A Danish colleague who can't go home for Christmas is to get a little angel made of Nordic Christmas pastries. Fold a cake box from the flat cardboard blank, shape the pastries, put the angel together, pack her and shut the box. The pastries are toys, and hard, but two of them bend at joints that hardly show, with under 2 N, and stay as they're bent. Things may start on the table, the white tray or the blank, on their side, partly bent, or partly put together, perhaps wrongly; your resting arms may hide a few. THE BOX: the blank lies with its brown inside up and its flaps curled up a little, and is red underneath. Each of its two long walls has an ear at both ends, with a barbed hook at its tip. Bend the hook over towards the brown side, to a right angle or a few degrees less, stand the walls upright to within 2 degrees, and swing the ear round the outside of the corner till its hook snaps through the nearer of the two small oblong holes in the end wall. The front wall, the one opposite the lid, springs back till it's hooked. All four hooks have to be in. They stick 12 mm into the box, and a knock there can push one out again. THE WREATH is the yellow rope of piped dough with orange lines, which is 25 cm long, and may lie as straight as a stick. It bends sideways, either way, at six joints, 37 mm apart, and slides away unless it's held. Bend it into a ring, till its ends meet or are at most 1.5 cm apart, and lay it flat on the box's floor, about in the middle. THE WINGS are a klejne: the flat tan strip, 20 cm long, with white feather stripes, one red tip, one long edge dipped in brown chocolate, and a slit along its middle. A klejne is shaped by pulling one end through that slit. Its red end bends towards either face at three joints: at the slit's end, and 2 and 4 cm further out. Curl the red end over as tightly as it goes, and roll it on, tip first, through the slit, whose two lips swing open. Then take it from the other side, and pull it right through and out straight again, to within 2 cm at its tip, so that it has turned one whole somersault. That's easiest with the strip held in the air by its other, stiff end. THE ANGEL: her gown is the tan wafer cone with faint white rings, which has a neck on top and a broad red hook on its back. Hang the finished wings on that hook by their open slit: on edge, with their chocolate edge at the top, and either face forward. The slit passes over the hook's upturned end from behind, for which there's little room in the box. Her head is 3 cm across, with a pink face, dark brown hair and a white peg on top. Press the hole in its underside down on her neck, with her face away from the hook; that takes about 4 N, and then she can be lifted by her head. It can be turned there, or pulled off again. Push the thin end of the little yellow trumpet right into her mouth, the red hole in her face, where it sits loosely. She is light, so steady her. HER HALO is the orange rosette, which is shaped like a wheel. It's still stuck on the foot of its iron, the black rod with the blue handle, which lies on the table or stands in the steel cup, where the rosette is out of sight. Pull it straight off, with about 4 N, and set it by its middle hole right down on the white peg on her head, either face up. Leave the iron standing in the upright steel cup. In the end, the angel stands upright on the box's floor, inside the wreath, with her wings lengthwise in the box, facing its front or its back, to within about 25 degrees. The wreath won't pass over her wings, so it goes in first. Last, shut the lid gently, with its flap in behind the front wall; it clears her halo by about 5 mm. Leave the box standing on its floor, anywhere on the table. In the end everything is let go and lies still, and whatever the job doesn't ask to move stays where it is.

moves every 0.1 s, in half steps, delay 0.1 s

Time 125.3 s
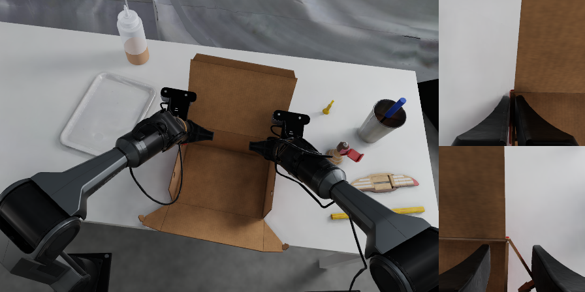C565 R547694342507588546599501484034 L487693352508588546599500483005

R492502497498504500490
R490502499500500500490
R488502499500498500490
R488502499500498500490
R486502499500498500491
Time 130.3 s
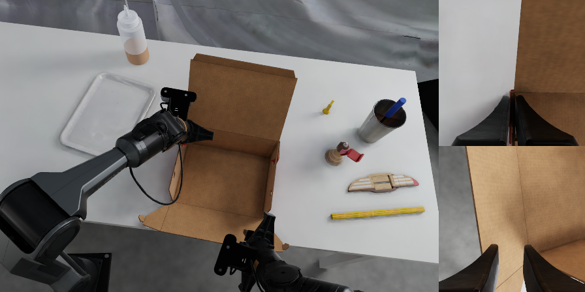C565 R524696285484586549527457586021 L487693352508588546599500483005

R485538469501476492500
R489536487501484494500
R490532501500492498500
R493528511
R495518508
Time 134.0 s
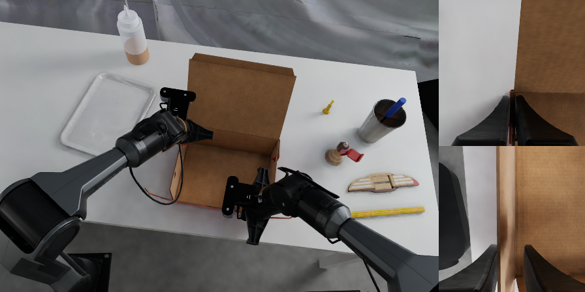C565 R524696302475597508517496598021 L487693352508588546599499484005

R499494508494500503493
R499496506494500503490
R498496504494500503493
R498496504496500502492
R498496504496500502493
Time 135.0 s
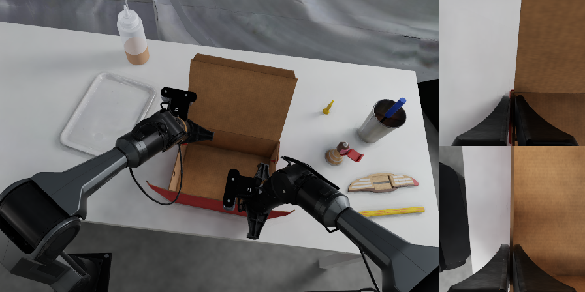C565 R523696303474596504518501598002 L487693352508588546598500482005

R500510500
R500510500
R500510498
R500510498
R500512500
R500510500
R500510500
R500510498
R500510498
R500510500
R500512500
R500510500 L498500500500500500518
R500510498 L498500500500500500518
R500510498 L502494502502500500511
R500510500 L513470511507502493500
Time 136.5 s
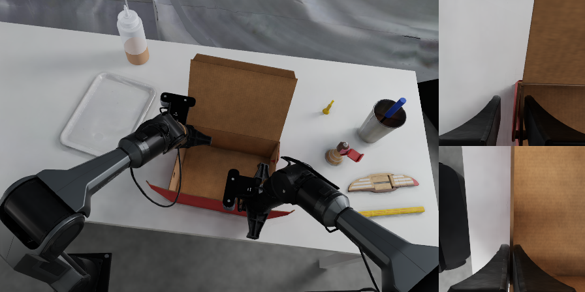C565 R523696303474596504518501598002 L485698350505591542599502483021

R500512500 L513464513509502493500
R500510498 L513464515509504493500
R500510500 L513464515509504493500
R500510500 L513464513509504493500
R500510498 L508430499507502493500
R500510498 L503398486505498492500
R500512500 L489398463499488488500
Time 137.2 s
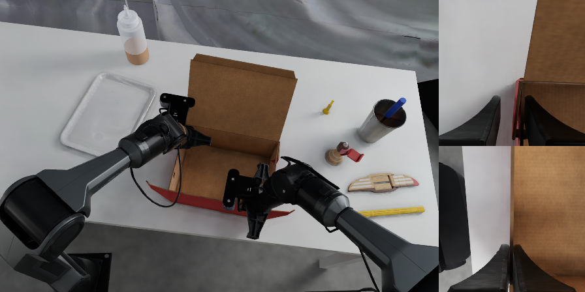C565 R523696303474596504518501598002 L484697349504591541599502485021

R500510500 L477412450493480485500
R500510500 L483434463497484486500
R500510500 L476454456491480487505
R500510500 L470464450487476487505
R502510500 L479464466493482489500
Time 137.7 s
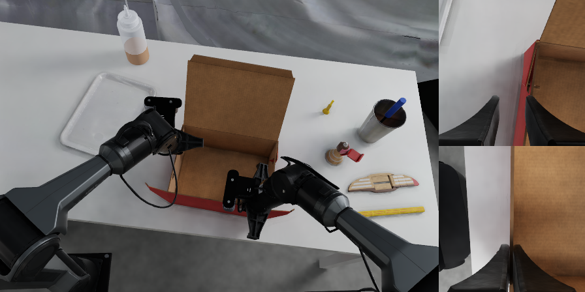C565 R523696303474596504516500599002 L479690338502595531600499498024

R500510500 L479470462491480489500
R500510500 L476474460489478489500
R500510500 L481474472493482489500
R500510500 L483478471491482491500
R500510500 L486480475491484493500
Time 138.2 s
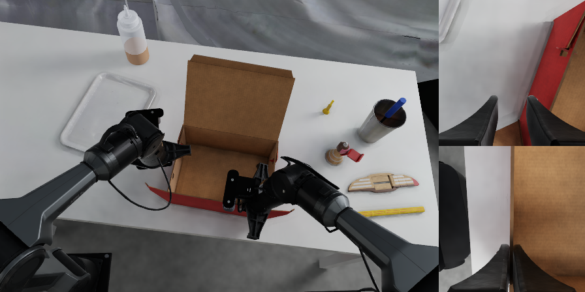C565 R523696303474596504516500599002 L472691328499599517599498514026

R500510500 L486480477491484493500
R500510500 L493478487495488492500
R502510500 L495478490499490492500
R500510500 L497478494501492492500
R500510500 L498478496501494494500
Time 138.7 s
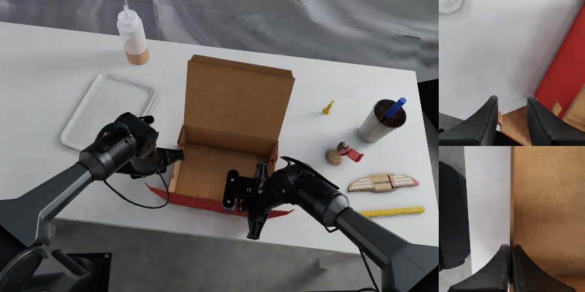C565 R523696303474596504516500599002 L468693322498600506597501524026

R500510500 L500478498501494494500
R500510500 L500478500501494494500
R502510500 L500480500501494494500
R502510500 L500482500501494494500
R500510500 L502480504503496494500
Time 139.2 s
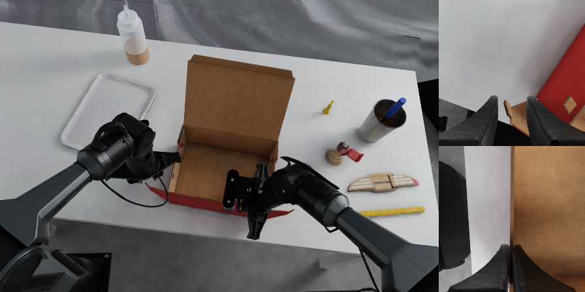C565 R523696303474596504516500599002 L467693318497600500596503529026

R500510500 L505478508507498493500
R500510500 L507478511509500493500
R500510500 L507476513509500493500
R500510500 L509476515511502493500
R500510500 L510474517511502493500
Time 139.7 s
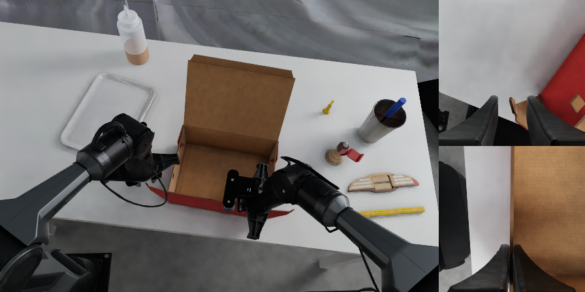C565 R523696303474596504516500599002 L466694317496600497595504531026

R502510500 L510474517511502493500
R500510500 L510474517511502493500
R500510500 L509474515511502493500
R500510500 L510474517511502493500
R500510500 L509476515509502493500
R500510500 L509478515509502493500
R500510500 L507478515509502493500
R500510500 L507478515509502493500
R500510500 L509478515509502493500
R500510500 L509478515509502493500
R500510500 L509478515509502493500
R500510500 L509478515509502493500
R500510500 L509478515509502493500
R500510500 L509478515509502493500
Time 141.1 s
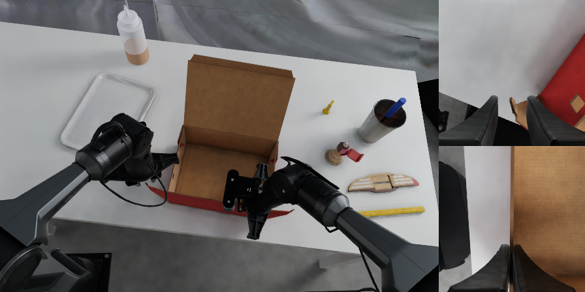C565 R523696303474596504516500599002 L466694317497600498595504532026

R500510500 L509482511508502495500
R500510500 L507488507506502495500
R500510500 L502494504
R500510500 L502496504
R500510500
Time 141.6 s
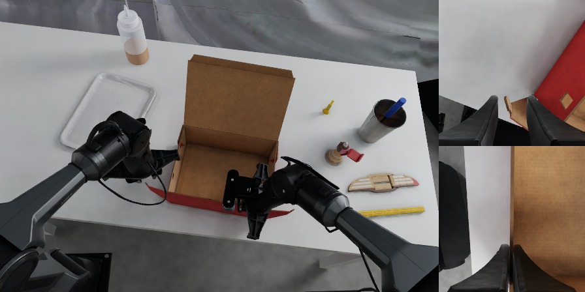C565 R523696303474596504516500599002 L467691319499600501595501531026

R500510500
R502510500
R500510500
R500510500
R500510500 L500510500
R500510500 L500522500
R500510500 L500528500
R500510500 L500524498
R500510500 L498524498496500502500
R500510500 L498526496
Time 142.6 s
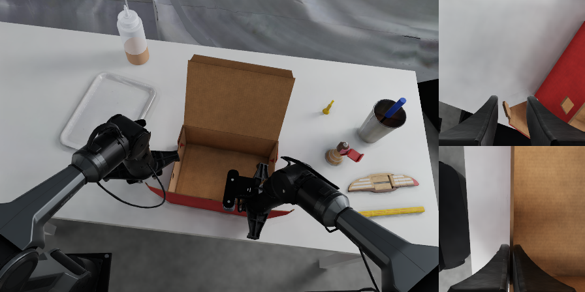C565 R523696303474596504516500599002 L467693319500600502595499531026

R502510500 L498528496
R500510500 L498530496
R500510500 L498530496496502500500
R500510500 L498526496
R500510500 L498518496
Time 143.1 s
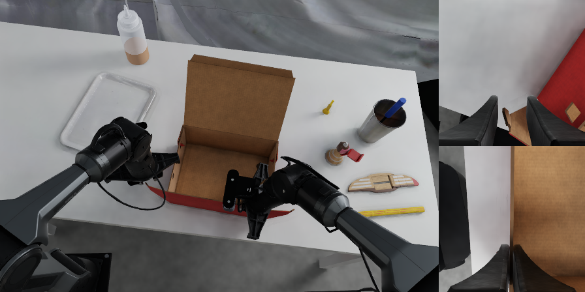C565 R523696303474596504516500599002 L467697319500600501595500531026

R500510500 L498514496
R500510500 L498512496
R500510500 L498512496
R500510500 L498512496
R500510500 L498512496
R500510500 L498510496
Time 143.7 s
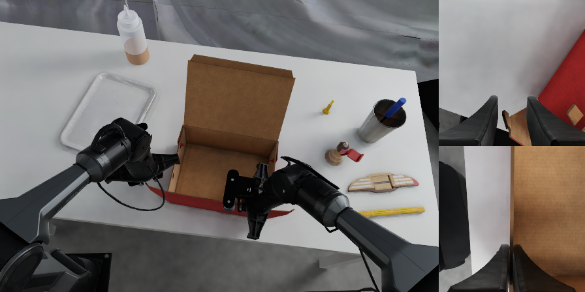C565 R523696303474596504516501599002 L467698319500600501595500530026

R500510500 L498506498
R500510500
R500510500
R500510500
R502510500
R500510500
R500510500 L500500500500500500495
R500510500 L500500500500500500495
R500510500 L500500500500500500490
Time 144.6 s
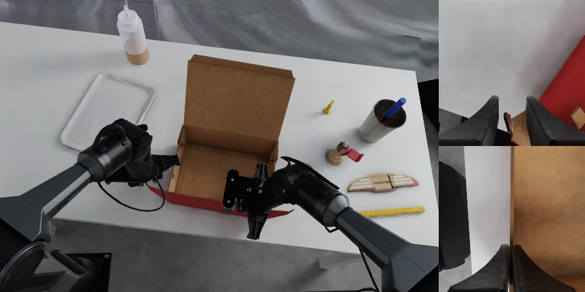C565 R523696303474596504516501599002 L466699319500600500595500530023

R500510500 L500500500500500500490
R500510500 L500500500500500500491
R500510500 L500500500500500500493
R500510500 L500500500500500500495
R500510500 L500500500500500500495
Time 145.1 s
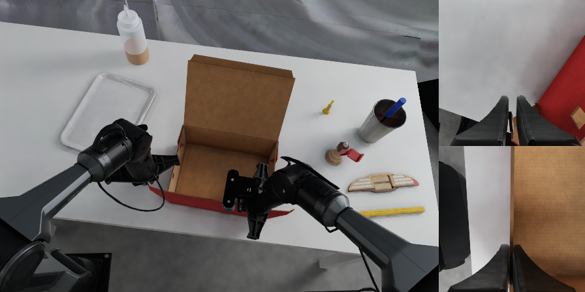C565 R523696303474596504516501599002 L466699319500600500595500530004

R500510500
R500510500
R500510500
R500510500
R502510500 L504500502500516500505
R500510500 L506500503500532500500
R500510500 L510500503500546500500
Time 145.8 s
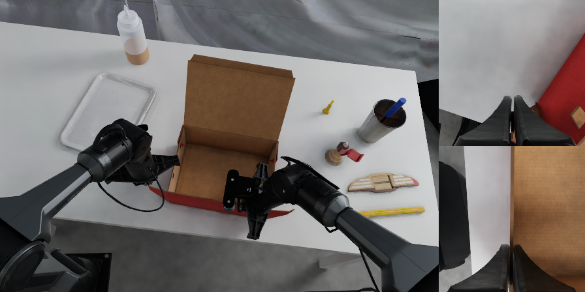C565 R523696303474596504516501599002 L467699319500600500596500527002

R500510500 L510500503500552500500
R500510500 L510500503502554502500
R500510500 L510500505502554502500
R502510500 L510500505502554502500
R500510500 L512500503502554502500
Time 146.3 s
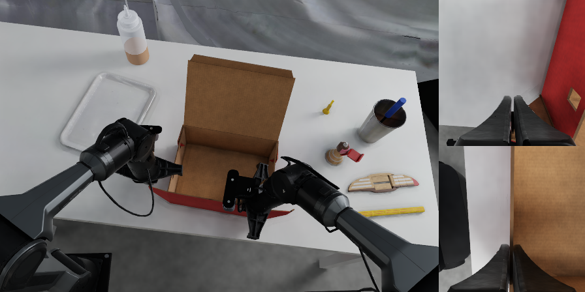C565 R523696303474596504516501599002 L469699319501600499600499490002

R500510500 L512500503502554502500
R500510500 L510500503502554502500
R500510500 L510500503502554500500
R502510500 L510500503500554500500
R500510500 L510500501502552500500
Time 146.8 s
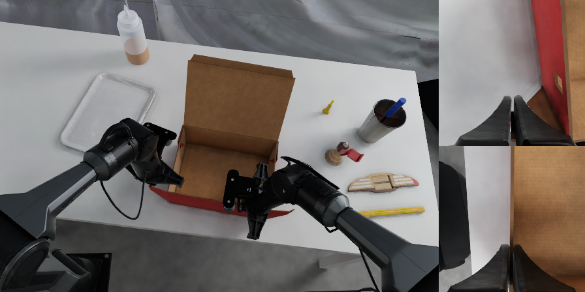C565 R523696303473596504516501599002 L470699319501600499591499459002

R500510500 L510500501502550502500
R502510500 L506500501502534502500
R502510500 L504500502500518502500
R500510500 L502500504500508502514
R500510500 L500500504500504502511
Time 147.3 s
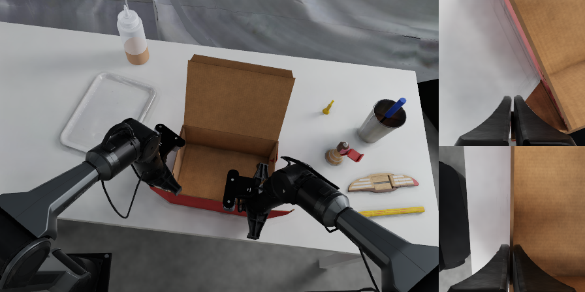C565 R523696303473596504516501599002 L472699319501600499579498439006

R502510500 L500498502500502502507
R500510500 L500496504
R500510500 L500496504
R500510500 L500494502
R502510500 L502478502504502500500
R500510500 L500462502
R500510500 L500450504
R500510500 L498442500504502498500
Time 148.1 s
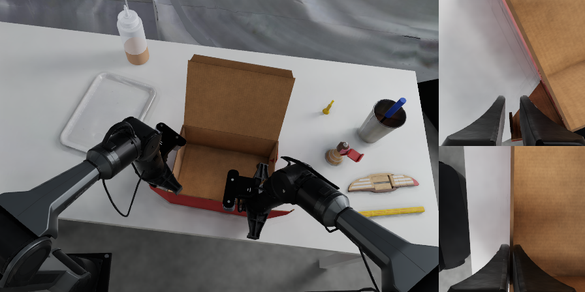C565 R523696303473596504516501599002 L472696319502600499578498438013

R500510500 L498456498
R500510500 L496472498
R500510500 L496484500
R500510500 L498488500
R500510500 L498488500
